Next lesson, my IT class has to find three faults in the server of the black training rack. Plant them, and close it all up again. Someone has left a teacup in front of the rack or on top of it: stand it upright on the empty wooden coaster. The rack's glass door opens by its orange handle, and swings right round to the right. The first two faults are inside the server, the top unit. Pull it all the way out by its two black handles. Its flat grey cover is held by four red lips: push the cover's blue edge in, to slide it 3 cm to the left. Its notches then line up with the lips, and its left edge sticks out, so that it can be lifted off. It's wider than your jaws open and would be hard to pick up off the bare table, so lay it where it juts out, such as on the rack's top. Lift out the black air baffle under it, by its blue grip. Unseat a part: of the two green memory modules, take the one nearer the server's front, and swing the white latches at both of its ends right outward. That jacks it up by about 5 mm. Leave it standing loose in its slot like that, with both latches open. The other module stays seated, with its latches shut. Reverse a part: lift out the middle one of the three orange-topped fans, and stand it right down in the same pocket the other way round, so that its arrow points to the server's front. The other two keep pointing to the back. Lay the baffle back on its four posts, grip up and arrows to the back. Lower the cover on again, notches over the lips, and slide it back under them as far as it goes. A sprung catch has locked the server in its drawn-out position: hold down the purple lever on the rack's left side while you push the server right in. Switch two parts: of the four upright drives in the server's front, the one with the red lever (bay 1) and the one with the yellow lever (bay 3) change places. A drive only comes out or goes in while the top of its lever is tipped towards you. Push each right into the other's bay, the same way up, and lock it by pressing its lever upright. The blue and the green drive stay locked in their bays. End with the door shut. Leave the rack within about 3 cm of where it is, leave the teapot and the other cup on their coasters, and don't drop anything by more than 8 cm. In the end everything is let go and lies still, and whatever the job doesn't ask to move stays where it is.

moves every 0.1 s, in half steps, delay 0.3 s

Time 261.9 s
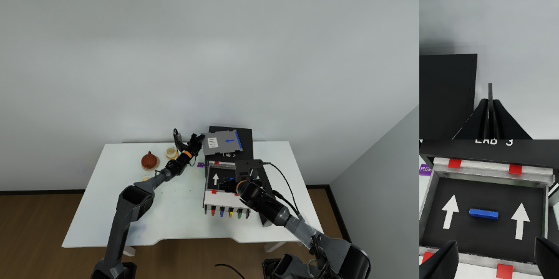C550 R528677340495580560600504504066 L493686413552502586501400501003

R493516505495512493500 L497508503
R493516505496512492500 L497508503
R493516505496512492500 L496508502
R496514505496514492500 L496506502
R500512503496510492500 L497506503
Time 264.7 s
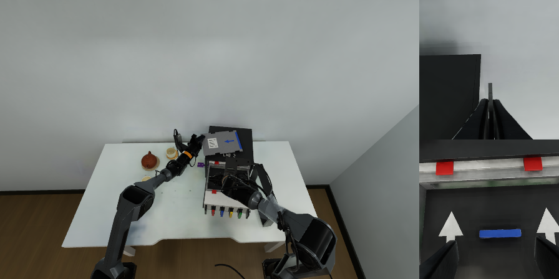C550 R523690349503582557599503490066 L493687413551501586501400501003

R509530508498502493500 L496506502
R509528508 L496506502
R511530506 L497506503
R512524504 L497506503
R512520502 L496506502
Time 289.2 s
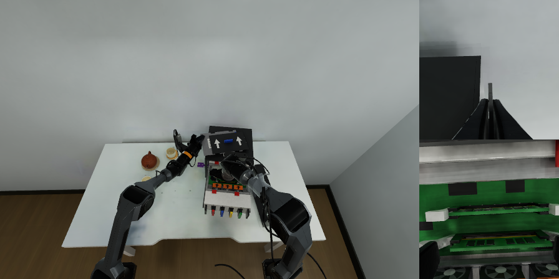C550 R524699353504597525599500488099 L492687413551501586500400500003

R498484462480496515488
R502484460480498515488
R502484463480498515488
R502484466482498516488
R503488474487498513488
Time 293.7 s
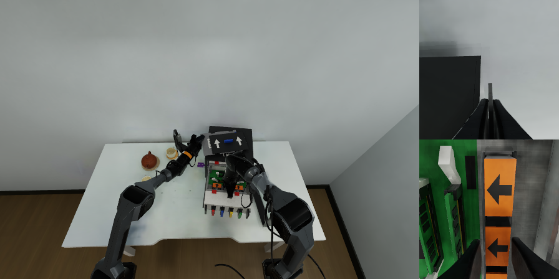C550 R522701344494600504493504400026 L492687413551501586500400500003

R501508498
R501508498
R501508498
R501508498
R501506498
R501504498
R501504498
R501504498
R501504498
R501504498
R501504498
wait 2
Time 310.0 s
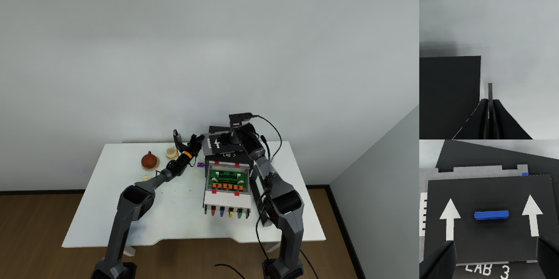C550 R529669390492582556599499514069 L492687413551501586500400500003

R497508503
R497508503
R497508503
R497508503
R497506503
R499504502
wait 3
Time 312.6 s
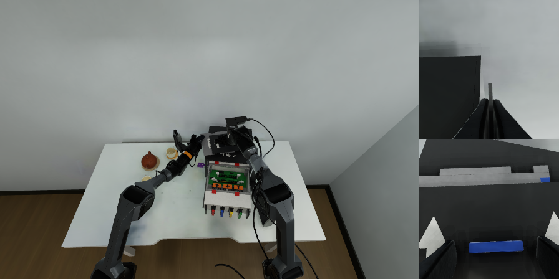C550 R527684399492584554599499515069 L492687413551501586500400501003

R498494506503500503494
R498494506503500503494
R498494506503500503488
R498494506504500501488
R498496506504500501488
R496494505504500501488
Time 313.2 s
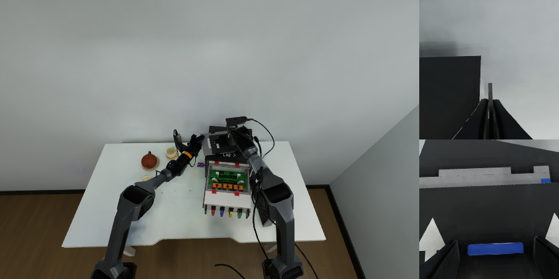C550 R527684399492583554599500515060 L492687413551501586500400501003

R497496503503500500488
R497496503502500501488
R497496503502500501488
R497496503503500500494
R499496502503500500494
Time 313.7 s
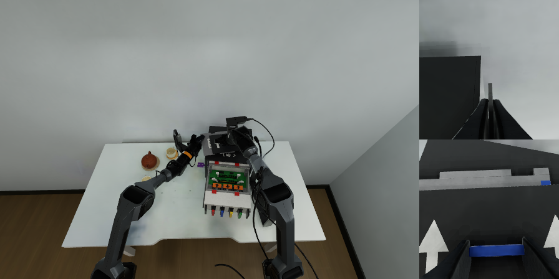C550 R527684400491583555599500515044 L492687413551501586500400500003

R499496502502500501494
R499498502502500501504
R499498502
R499496502
R499496502
R499496502
R499496502
R499496502
R499496502
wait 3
R500476497
R501454493
R499454463497506500500
R499466432493512499500
R500482430491512498500
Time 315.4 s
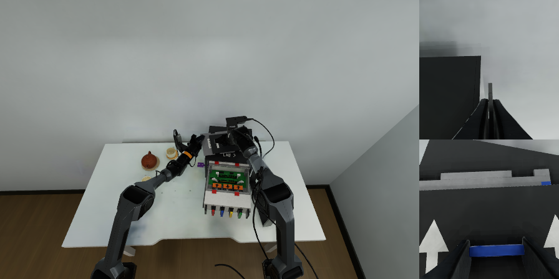C550 R527682400491583556599501515044 L492687413551501586500400501003

R496494422490514497500
R497500415490514497500
R499500416490514497500
R500498415490514497500
R501496413490516497500
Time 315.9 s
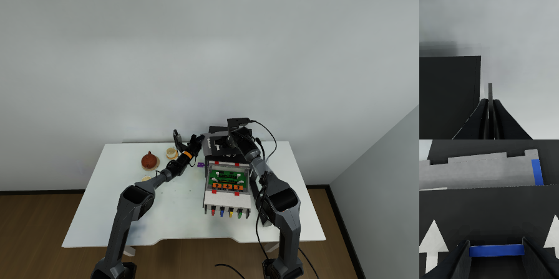C550 R527678387495585552600502507044 L492687413551501586500400501003

R503498417491514498500
R503500414491516498500
R502500412490516497500
R502500419491514495500
R503510430493512496500
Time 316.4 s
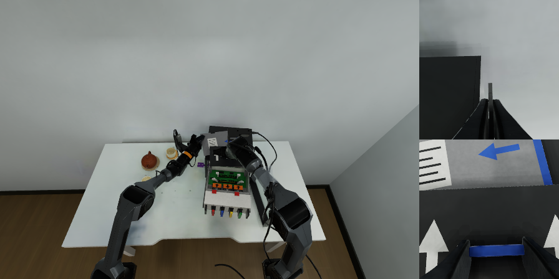C550 R526678370499588547600502498044 L492687413551501586500400501003

R504516441494510495500
R505520450495508496500
R503516461495506496500
R503514474
R501514483
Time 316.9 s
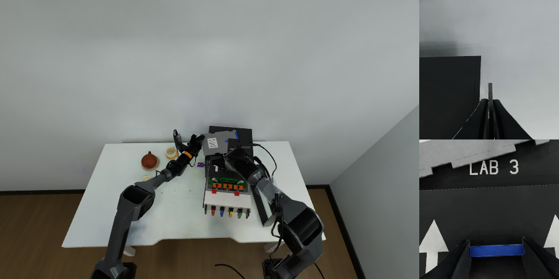C550 R525680357503590543600502490044 L492687413551501586500400501003

R500514487
R500514490
R500512490
R499510492
R499508492
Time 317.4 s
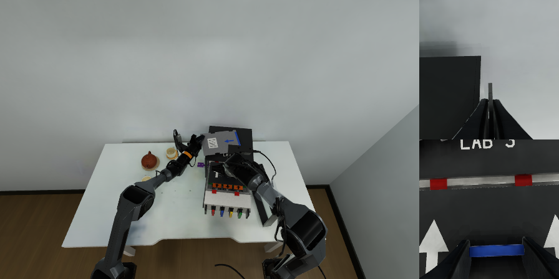C550 R526684353504591541599501489044 L492687413551501586500400501003

R499504494
hold
hold
R501496498
R501496498
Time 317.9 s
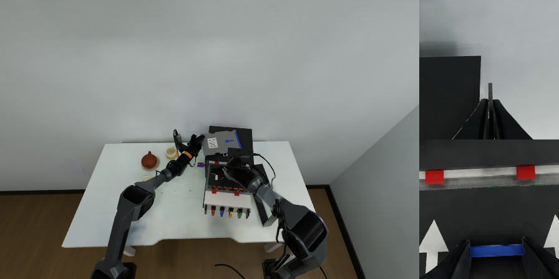C550 R526686351504591541599501489044 L492687413551501586500400501003

hold
hold
hold
hold
hold
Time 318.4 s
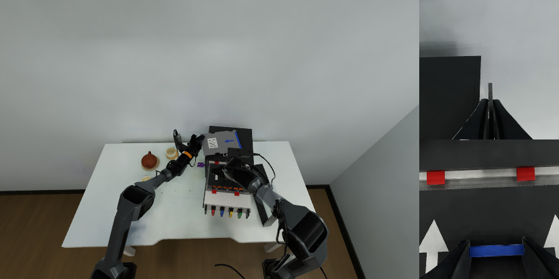C550 R525685352504591542599500489044 L492687413551501586500400501003

R501512498
R501524498
R500534500
R496536505499500502500
R495526506
R495516506
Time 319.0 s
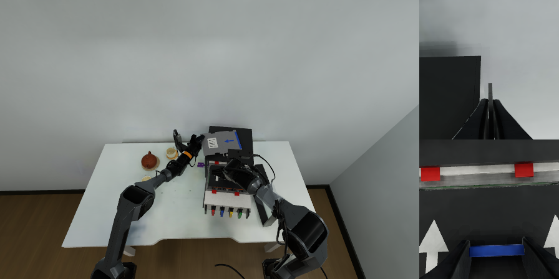C550 R526688351505591541599499489044 L492687413551501586500400501003

R495512506
R495512506
R494512508
R492512509
R494512513
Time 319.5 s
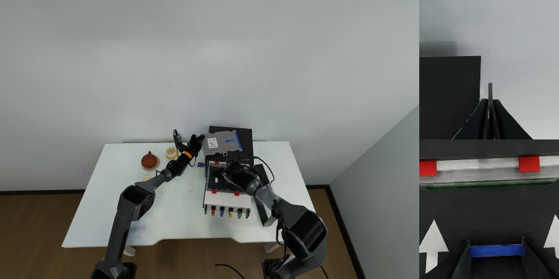C550 R526690351505591541599500489044 L492687413551501586500400501003

R495510516
R496510515510500500500
R496510512518500500500
R498512506524500499500
R496512502527500499500
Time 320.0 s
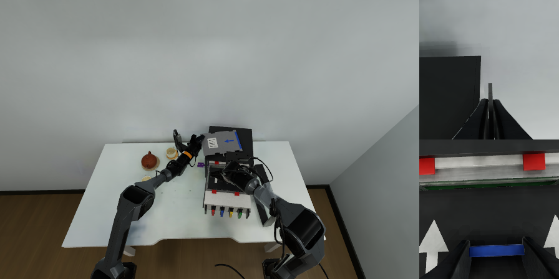C550 R525692352505591541599499489044 L492687413551501586500400501003

R496514502520500501500
R497514503512500502500
R497516503
R497520500
R497518500
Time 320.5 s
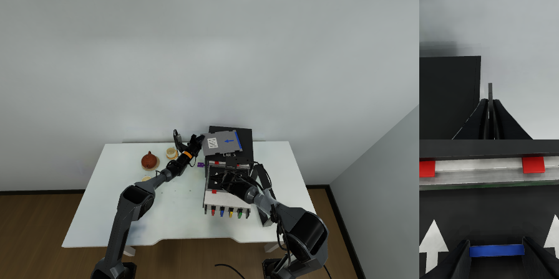C550 R525695352507584554599499489044 L492687413551501586500400501003

R497518500
R497518500
R497518500
R497518500
R497518500
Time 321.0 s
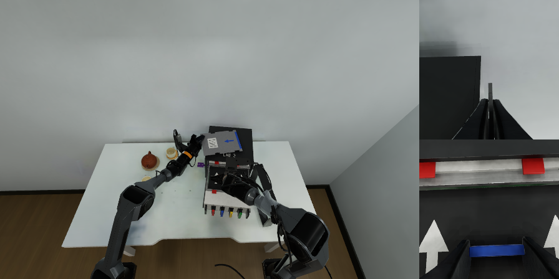C550 R526695352507583556599499489044 L492687413551501586500400501003

R496516499
R496516499
R496516499
R496516499
R494516498
R494516498
R496514499
R496514499
R496514499
R494514498496500502516
R494514498496500502516
R496512499497500500510
R501506498
R503506500
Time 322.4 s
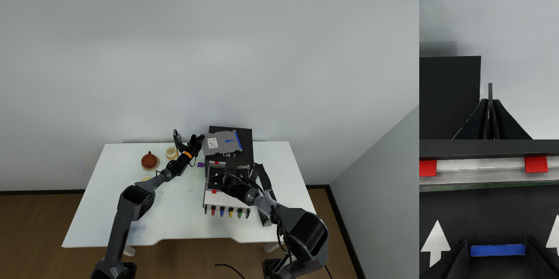C550 R525696352505583556599500490058 L492687413551501586500400501003

R503506500
R503476490
R504448480
R505446481
R516442474501494498494
R525448469504484498494
R540446458507474498488 L500488497
R550448451508466499488 L499478494
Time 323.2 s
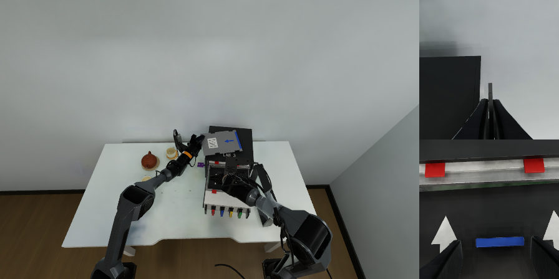C550 R525690350505583556599501490057 L492687413551501586500400501003

R541458459508470499488 L499476494
R543458460508468499488 L502476466500506500497
R545454457508466499488 L508476437501510498497
R539458462508468499488 L509478435504510498497
R536458462510468500488 L518478424506512499497
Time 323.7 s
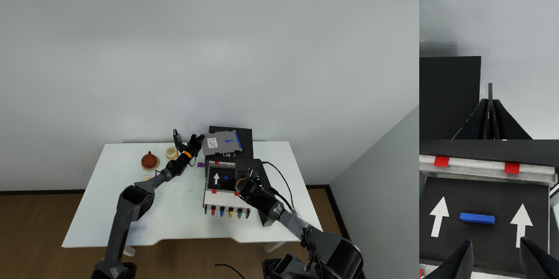C550 R533681342493579560600502509035 L492687412551503586501400503003

R537458461510468500488 L522476412507514501497
R531464466508472499488 L523476421507514501497
R522468469507474501490 L523476418508514499497
R520474472506478499493 L522478412508514499497
R516480474503482500495 L520476421508514499497
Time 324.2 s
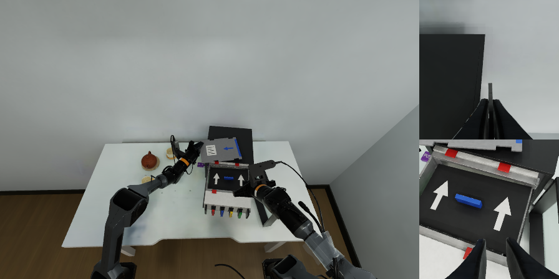C550 R541672334479575563595501530012 L491687398555505584501400505003

R508488481501488498500 L522476420507514501497
R503496487498492499500 L520478421507514501497
R501498493 L520478421508514499497
R501498493 L519478446508510499497
R499498492 L517478454508510499497
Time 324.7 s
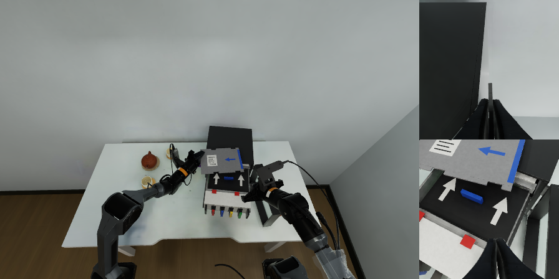C550 R544669331473573563592500539000 L493687384560505580501400506003

R501498493 L514480457508510499497
R499498494 L513482456508510499497
R499498494 L515480463508510499497
R499498494 L517488473507512501497
R499498494 L516492480507514501497
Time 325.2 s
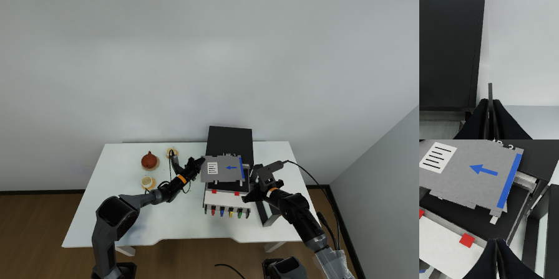C550 R544669331473573563592500539000 L494687375563505578501400505003

R499498494 L515498481506514499497
R499496494 L511504486504514498497
R500496497 L509508489503512497497
R500494500 L508500494504512495497
R500492500 L508498494504510498497
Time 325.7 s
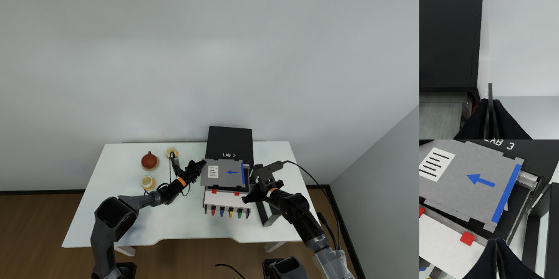C550 R544670330473574561592500540000 L496688372568506574504400504003

R500492500 L508496494504506498497
R500492500 L508494494503506500497
R499492502 L508494494503504500497
R499492502 L508494494
R499492502 L508494494504504501497
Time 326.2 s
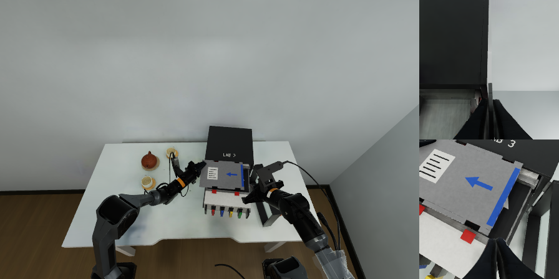C550 R545670330473574561592501540000 L496689372570504572502400504003

R499492502 L508494494504504501497
R499492502 L508494494
R499494502 L508494494
R500496500 L508494494504504501497
L508494494
L507494495
L507494495
L505494497
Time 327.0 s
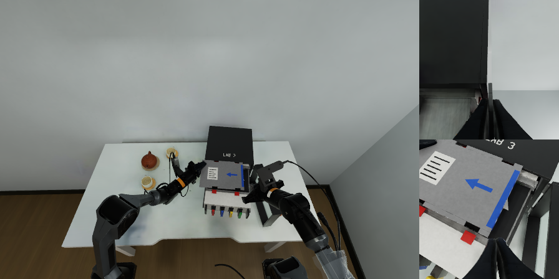C550 R544669330473574562592500540000 L496689372570504571502400503003

L504490498
L503488500501500493497
L501486498501500493497
L501484498501500493497
L501486498501500493497
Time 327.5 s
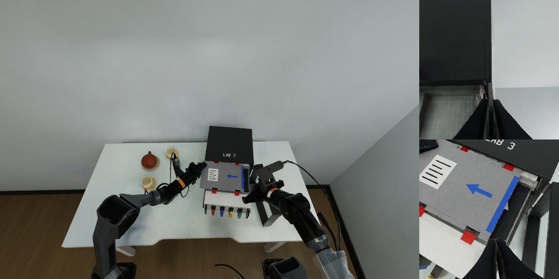C550 R545669330473574562592500540000 L497690371571505570505400503003

R506500518491514498500 L501484498501500493497
R511500537483528496500 L501484498501500493497
R515514551474538497500 L501486498501500493497
R518532554471542494500 L501484498501500493497
R517554552469542493500 L501484498501500493497
R518562551471542494500 L501484498501500493497
R516572550473540496500 L501486498501500493497
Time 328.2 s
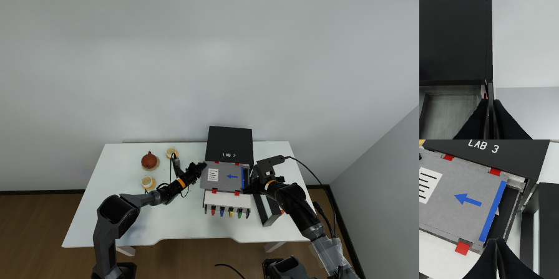C550 R546669337484580557597503523000 L497691371571505570505400503003

R516574544475534495500 L501486498501500493497
R514566537479528494500 L503486500501502493497
R514558527485522496500 L503484500501500493497
R510548519490516497500 L503484500501500493497
R510542513493512496500 L502484501501500493497
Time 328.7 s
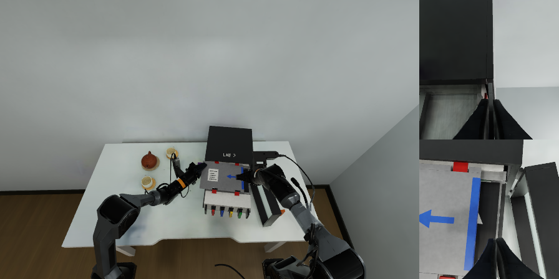C550 R548682346498590544600503498000 L497691371571505570505400503003

R507536513495508496500 L503484500501500493497
R507532513498508496500 L503484500501500493497
R507526511500506497500 L502484501501500493497
R505526507 L500484500501500493497
R505528504 L500484500501500493497
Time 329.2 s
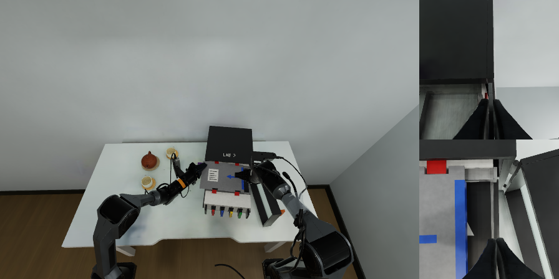C550 R549689348503592538600501491000 L497691371571506570505400503003

R504530501 L502484501501500493497
R504532501 L500484500501500493497
R504526501 L500484500501500493497
R504520501 L502484501501500493497
R504514501 L500484500501500493497
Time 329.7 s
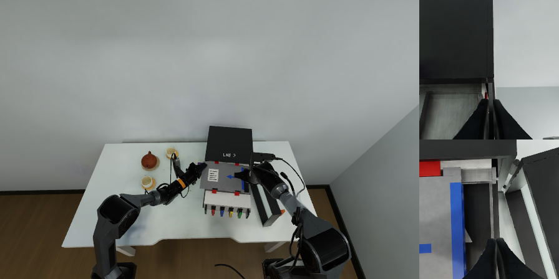C550 R549692349503592539599501489000 L497691371571506570505400503003

R504512501 L500484500501500493497
R504510501 L502484501501500493497
R504510501 L500484500501500493497
R504510501 L500484500501500493497
R503510500 L502484501501500493497
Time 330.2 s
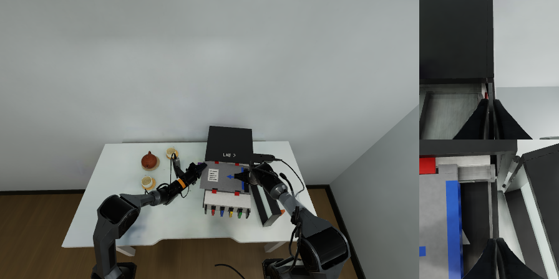C550 R550693349504592539599501489000 L497691371571505570505400503003

R503508500 L502484501501500493497
R503508500 L500484500501500493497
R502508501 L500484500501500493497
R502508501 L500484500501500493497
R503508500 L502484501501500493497
R502508501 L500484500501500493497
R502508501 L500484500
R502506501 L500486500
R502506501 L502486501
R502506501 L502486501
R503512500 L500486500
R504520501 L500486500
R504520501 L500486500
R502516501 L500486500
R502510501 L500486500
R503506500 L502488501
R503506500 L500490500
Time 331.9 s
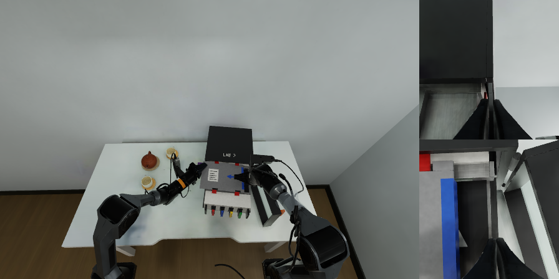C550 R550695349504592539599500489000 L497690371571505570504400503003

R503506500 L500492500
R503506500 L500492500
R498506499 L499492502
R494506501 L499494502
R490504500 L500494500
R489502501 L499492502
R489500501 L500494503
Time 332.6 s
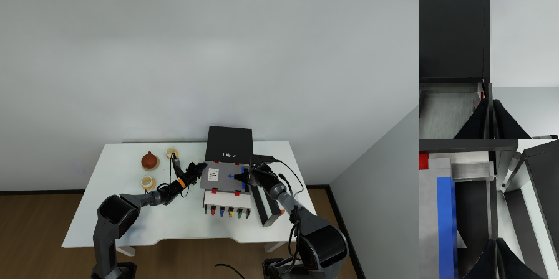C550 R550696349504592539599500488000 L497690371571504570503400503003

R492500501 L500494500
R492498501 L500494500
R492498501 L499494502
R492498501 L499494502
R493498502 L499494502
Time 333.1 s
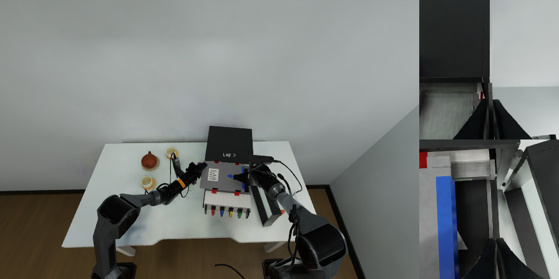C550 R550696349505592538599500488000 L497690371571504570503400503003

R494498501 L502494501
R496498502 L499494502
R496498502 L500494500
L500494500
L500494500
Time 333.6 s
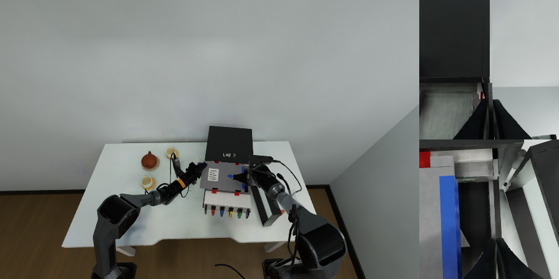C550 R549696349505592538599500488000 L497690371571504570503400503003

L500494500
L500494500
L500494503
L500496503
L499498502
hold
R505466491500498500500
R508430484503494500500
R503390471509484502500
R495368462515476504500
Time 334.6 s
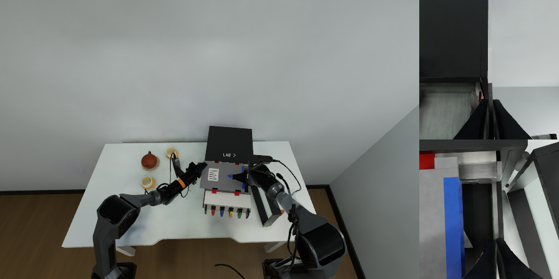C550 R549695350505592538599500488000 L497689371571504570502400503003

R490372453522468505500
R487384446525462505500
R486418442525458505500
R485446446525458505500
R486476460516468503500
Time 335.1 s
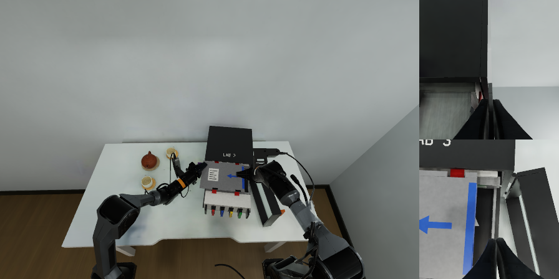C550 R549672343497587549600502504000 L497689371571504570502400503003

R487498469516474503500
R487506474516476503500
R489510476517478504500
R490506481516480505500
R493502489512488504500
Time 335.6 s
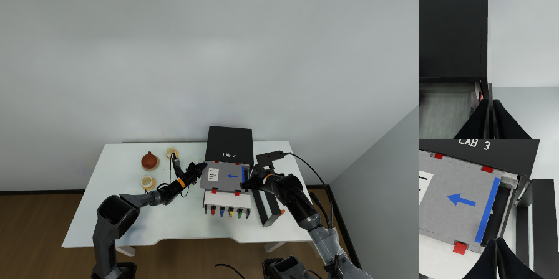C550 R546666335484581557596501526000 L497689371571504570502400503003

R495502491510490503500
R496506492510492503500
R496508492510490503500
R496510492509490505500
R497504495509494505500
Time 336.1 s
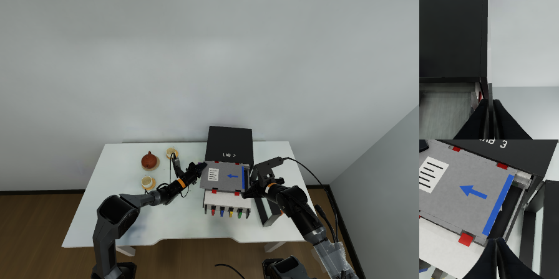C550 R545668331477577560593500536000 L497689371571504570502400503003

R497500497507496504500
R499496502505500504500
R500496503
hold
hold
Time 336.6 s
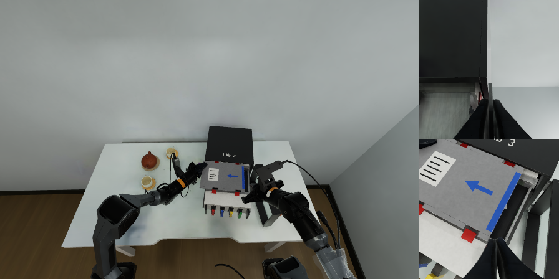C550 R544669330474575560592500540000 L497689371571503570502400503003

hold
hold
hold
hold
hold
hold
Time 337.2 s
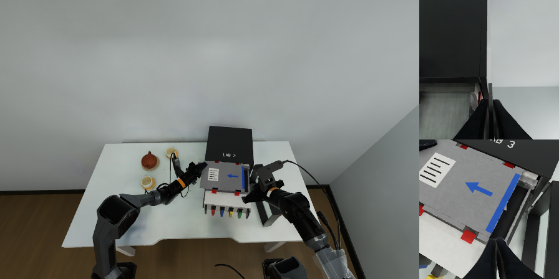C550 R544669330473574561592501540000 L497689371571503570502400503003

hold
L500510500496502502497
L500520500492502501497
L501522498492502501497
L503526497495502503497
L500528497496502505497
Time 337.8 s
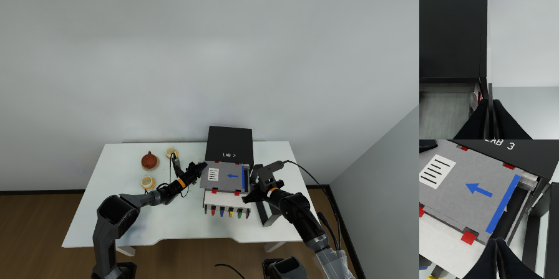C550 R544669330473574562592501540000 L497689371571503570501400504003

L497528497496502505497
L495528496496504505497
L497528495496504505497
L498530493496504505497
L499530494496502505497
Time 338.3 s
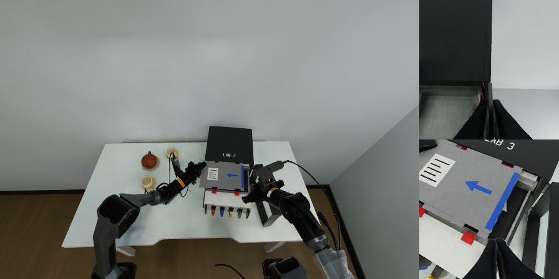C550 R544669330473574562592501540000 L496690372571504570500400505003

L502530494496502505497
L504528493496502505497
L505526494496504505497
L505524497498504506497
L505522497
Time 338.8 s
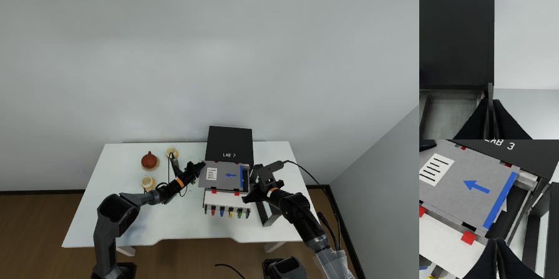C550 R544669330473574562592501540000 L495691372571504570500400505003

L506520499
L506522499503502503497
L507522498506502502497
L507520495505502504497
L505518497503502505497
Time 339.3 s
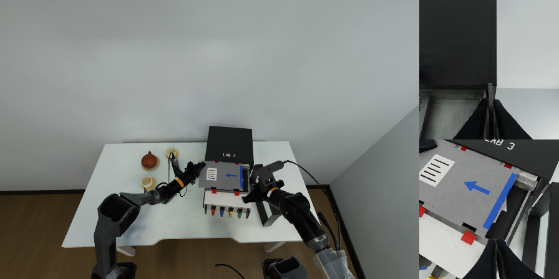C550 R544669330473574562592501540000 L495691372572504570500400505003

L505518497
L504520495
L504520495
L505520497
L504520495
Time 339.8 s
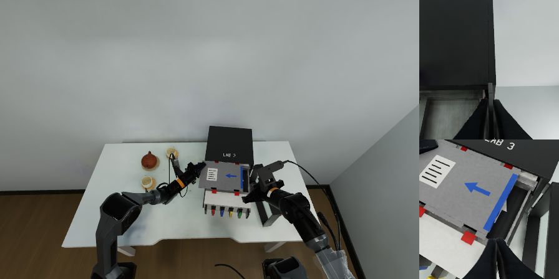C550 R544669330473574562592501540000 L496691372572501569500400501003

L504520495
L504520495
L504520495
L504520495
L504518495
L503518497
L503516497
L503516497
L501516498
